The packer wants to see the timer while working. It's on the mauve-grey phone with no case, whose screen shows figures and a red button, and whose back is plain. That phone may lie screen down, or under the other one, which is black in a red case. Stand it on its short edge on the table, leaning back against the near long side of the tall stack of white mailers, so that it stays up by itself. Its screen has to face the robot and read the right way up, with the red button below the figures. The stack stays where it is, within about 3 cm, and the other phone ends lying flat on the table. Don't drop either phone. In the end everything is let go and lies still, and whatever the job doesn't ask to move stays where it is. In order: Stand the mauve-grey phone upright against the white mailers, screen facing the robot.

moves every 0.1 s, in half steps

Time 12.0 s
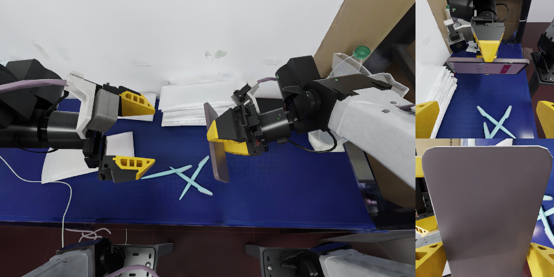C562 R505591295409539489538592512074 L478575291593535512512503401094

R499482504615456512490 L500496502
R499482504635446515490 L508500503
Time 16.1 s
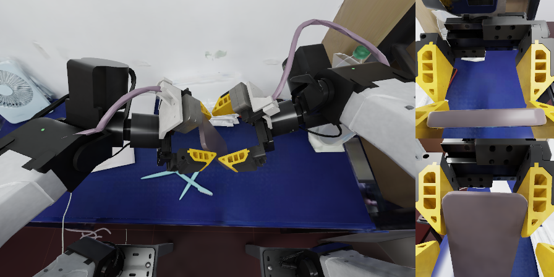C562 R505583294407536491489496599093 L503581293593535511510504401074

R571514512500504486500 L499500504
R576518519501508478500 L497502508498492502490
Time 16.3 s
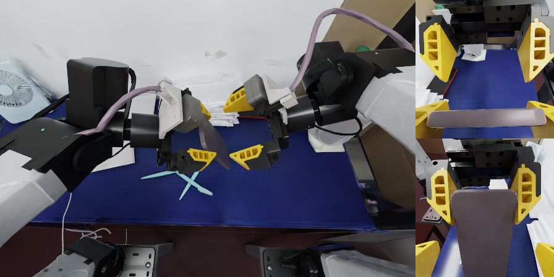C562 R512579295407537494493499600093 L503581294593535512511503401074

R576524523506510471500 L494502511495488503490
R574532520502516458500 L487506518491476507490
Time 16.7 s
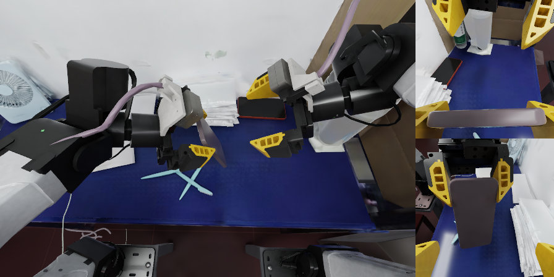C562 R522577300412548506502492600093 L502583296589540519522498402074

R579538511486530443500 L473502537488454514490
R581538511482534443500 L472500541486450514490
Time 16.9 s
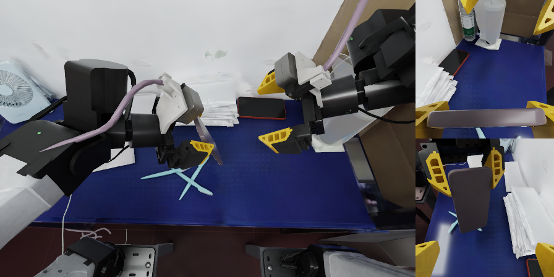C562 R526575302418556513509491599093 L500585299585546526532494406074

R585540512478536442500 L472500545486448514490
R585542512477536444500 L473492551488448514490
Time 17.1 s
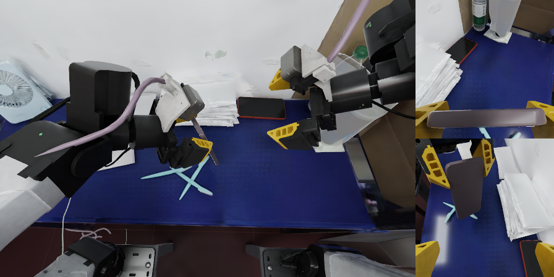C562 R531575304426564519516490598093 L498588301579552533544490411074

R585542512477536446500 L472484555490446515490
R574540506478530453500 L475476561494446513490
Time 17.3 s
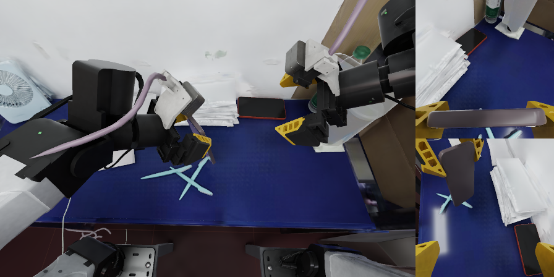C562 R535574305434571523523490597093 L497589303572557539554488417074

R564540503479526461500 L477478565494444513490
R549542497482518471500 L477484565492444515490
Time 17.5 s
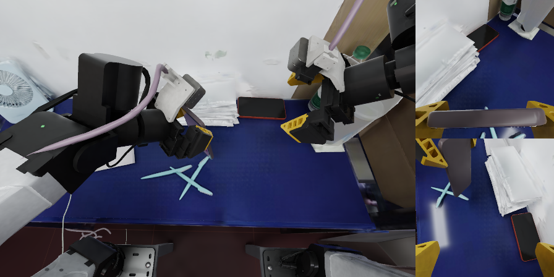C562 R538574306439575525527490596093 L496589306567561543562488422074

R537544493483512477500 L477486565490444515490
R529542492484508482500 L478482570492444515490
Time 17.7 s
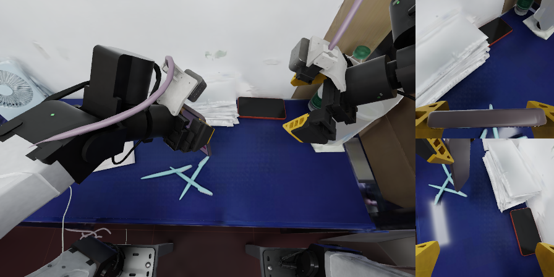C562 R539575306441577526529490595093 L495591309558567547571488431074

R525540491484506484500 L478480570494442515490
R523538491486504484500 L480478570496442516490
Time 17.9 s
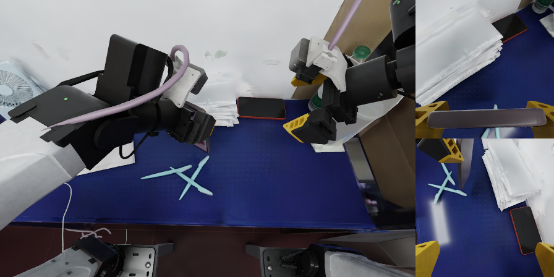C562 R540575306442577526530491595093 L494592314545574550581489443074

R523538491486504486500 L480478570496442516490
R523538491486504486500 L482478572496442516490
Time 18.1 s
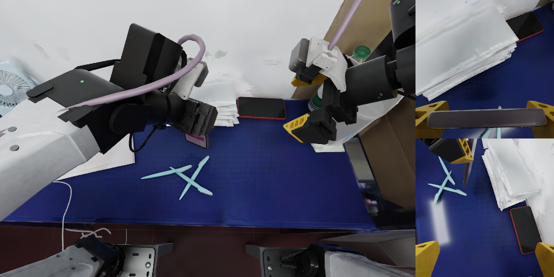C562 R540575306442577526530491595093 L494593317535578551588491454074

R521536491486504486500 L482478572498442516490
R521536491486504486500 L486480573498442514490
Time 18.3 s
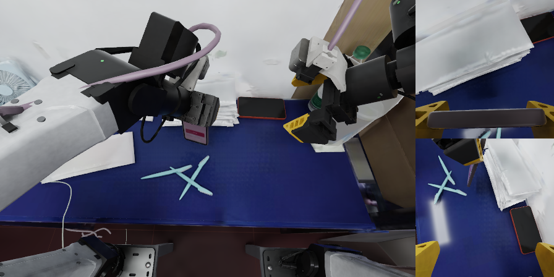C562 R540575306442577526530491595093 L494594321525583551593493465074

R521536491486504486500 L486480571500446514490
R521536491486502486500 L486478557505458509490
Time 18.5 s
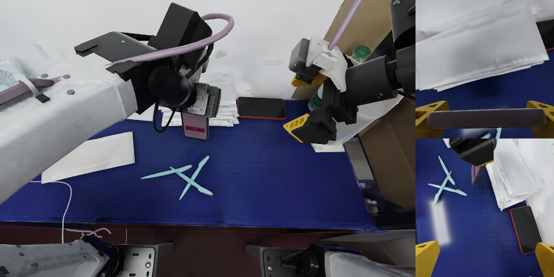C562 R540575306443578526530491595093 L493595326516585550597496476074

R521536491486502486500 L487484547509468507490
R521534495490502486500 L487488537509476505490
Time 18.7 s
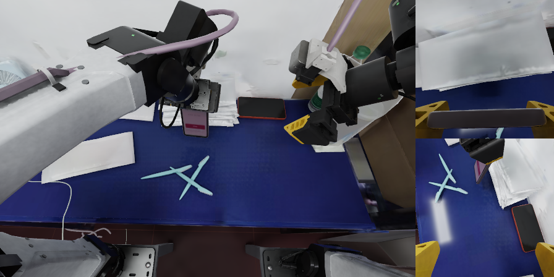C562 R540575306443579525530492595093 L493596328512586550598497483074

R519532495489502488500 L491490535509480505490
R519532495489502488500 L492492531507484505490
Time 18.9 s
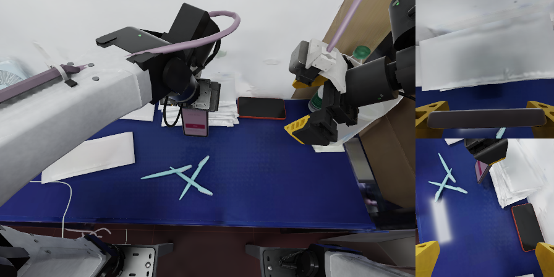C562 R540575306444579525530492595093 L493597329509586550599498486074

R517532494489502488500 L494486531509486505490
R517532494489502488500 L494486527512490504490
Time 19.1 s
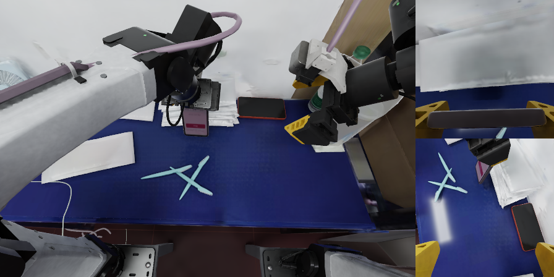C562 R540575306444579525530492595093 L493598330508586550599498487074

R517530494489502490500 L492488525512492504490
R517530494489502490500 L492492525512494504490
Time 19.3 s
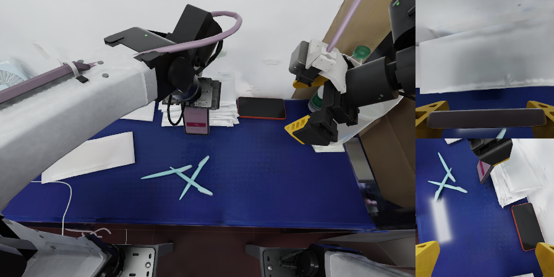C562 R540576306444579525531491595093 L493598331508586551599498488074

R515530494489502490500 L491496521507494505490
R515530494489502490500 L487498518507494507490
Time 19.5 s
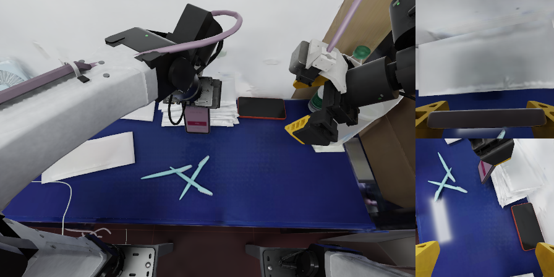C562 R540576306444579525531491595093 L494598331508585551599497488074

R515530494489502490500 L488498516505494507490
R515530494489502490500 L488494516507494505490
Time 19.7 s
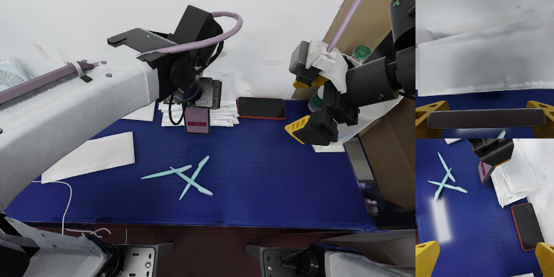C562 R541576306444579525531491595093 L494599331508586551599498488074

R515530494489502490500 L488492516507494505490
R513530496489502492500 L488492514507494505490
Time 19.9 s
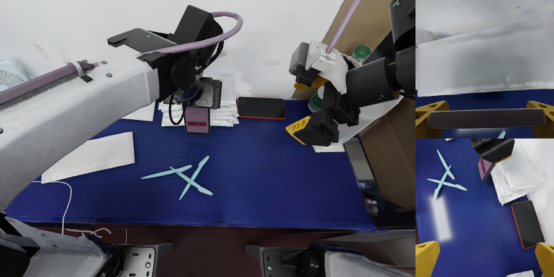C562 R541576305446580525531491595093 L494599331508586551599498488074

R511526495491500495500 L486492514507494505490
R506522497492500497500 L486492514507494505490
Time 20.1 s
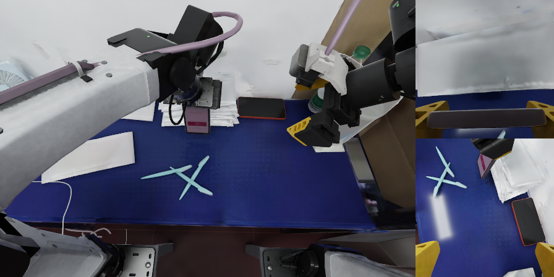C562 R542577305447581525531492595093 L494599331508586551599498488074

R504520499492500497500 L486494514507494507490
R502520498494498499500 L486492514507494505490
